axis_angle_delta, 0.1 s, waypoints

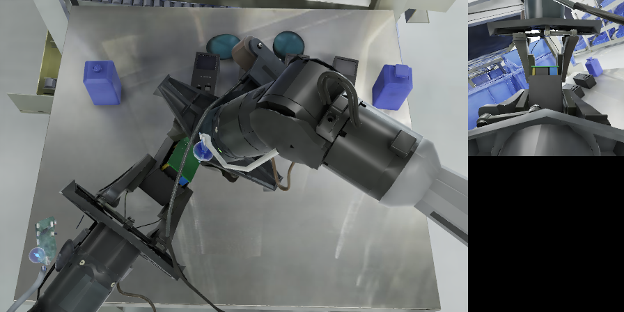R 241 59 198, 27 43 -86, 46 73 50, 34. L 201 96 181, 84 -54 0, -46 -72 -52, 40. Camera -4 20 712, 41 -1 -91, 1 -100 2

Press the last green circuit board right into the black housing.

right position: 0.0 -0.3 -0.2; rotation: -1.00 -0.05 -0.07 0.7; gripper: 0.0
left position: -0.1 0.0 -0.1; rotation: 0.70 -0.43 -0.57 0.7; gripper: 0.0
